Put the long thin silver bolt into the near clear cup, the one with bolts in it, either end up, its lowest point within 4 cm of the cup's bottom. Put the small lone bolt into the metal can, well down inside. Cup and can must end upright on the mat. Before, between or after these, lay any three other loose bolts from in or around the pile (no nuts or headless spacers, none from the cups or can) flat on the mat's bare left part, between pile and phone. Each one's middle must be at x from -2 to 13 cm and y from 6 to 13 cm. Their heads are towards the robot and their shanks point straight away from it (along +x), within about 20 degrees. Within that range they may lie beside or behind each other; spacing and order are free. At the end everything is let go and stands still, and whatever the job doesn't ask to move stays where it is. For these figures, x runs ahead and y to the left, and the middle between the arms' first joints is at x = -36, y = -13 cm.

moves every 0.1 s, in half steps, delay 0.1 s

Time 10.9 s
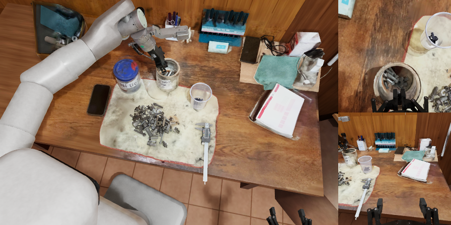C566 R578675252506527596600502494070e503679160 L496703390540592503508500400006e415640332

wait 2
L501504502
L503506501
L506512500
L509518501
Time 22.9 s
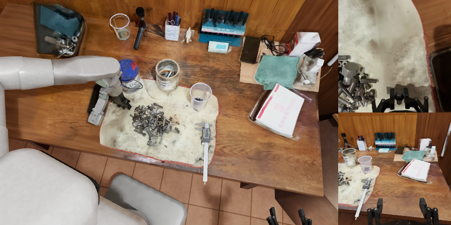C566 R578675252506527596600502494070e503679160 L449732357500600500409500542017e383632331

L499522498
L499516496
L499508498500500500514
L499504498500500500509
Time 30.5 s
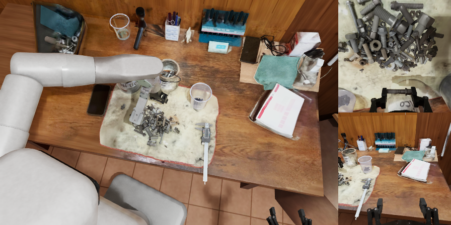C566 R578675252506527596600502494070e503679160 L487721360505599513409500541046e412629332

L500498500500498500500e500500500
L499500498497492497500e496498501
L497500497495484493500e490494501
L490502497497476492500e482490502
L483504495495470491500e475488502
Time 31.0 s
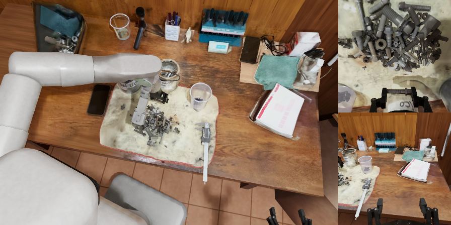C566 R578675252506527596600502494070e503679160 L487721359508599512406504533046e411628332

L480504492494464489500e469488502
L472504499494458489500e465486502
L467504497492454490500e462484501
L455504499493448492500e458482500
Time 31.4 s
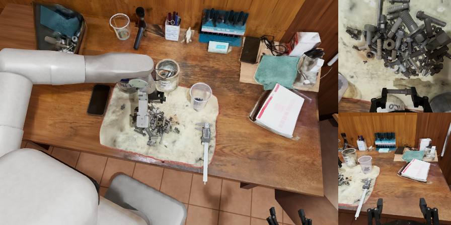C566 R578675252506527596600502494070e503679160 L484721358513599510401512505046e405626333

L447506500494444494500e455482499
L436508499495442498500e454484497
L427510496496442499500e454484495
L420512490494442502500e456484494
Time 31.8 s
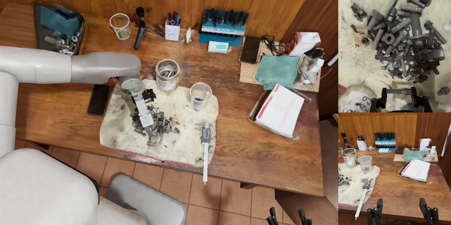C566 R578675252506527596600502494070e503679160 L474722358513599511408516464046e397622332

L412512486494442506500e458486494
L409512483495446510500e459488493
L407512477496450512500e461490492
L408510473495454515500e463492492
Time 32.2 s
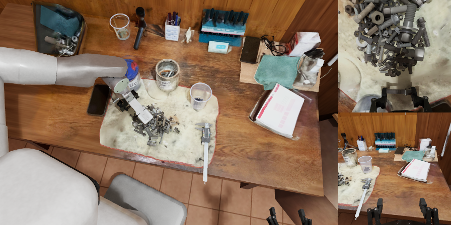C566 R578675252506527596600502494070e503679160 L457725355503599511430510430046e389620331

L415506470495458515500e467494490
L425504469496464514500e471494491
L437504471496474512500e476496493
L452504477497482510500e481496494
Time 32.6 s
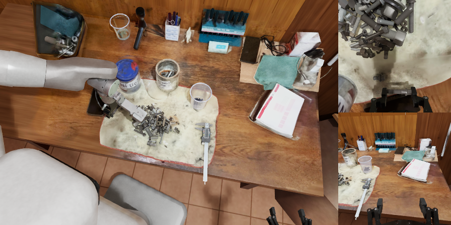C566 R578675252506527596600502494070e503679160 L442726349491599507452502413046e383618330

L470502487498488505500e488498496
L487502494e493500498
L495500498
L497500499
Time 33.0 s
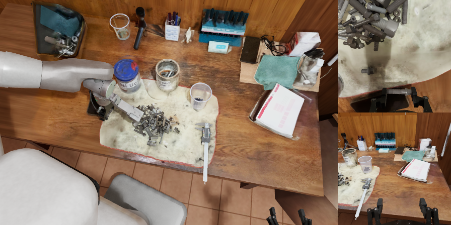C566 R578675252506527596600502494070e503679160 L437726347487599505458500409046e381618329

L497502499
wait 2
L497504499
L497508499
L500518500
L500524500
L502528499
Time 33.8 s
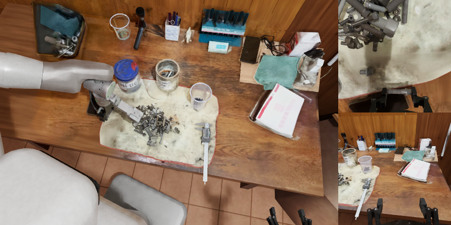C566 R578675252506527596600502494070e503679160 L436728347487599505458499409046e381619329

L502528499e500530506
L502528499e498532505
L501528496
L501520497
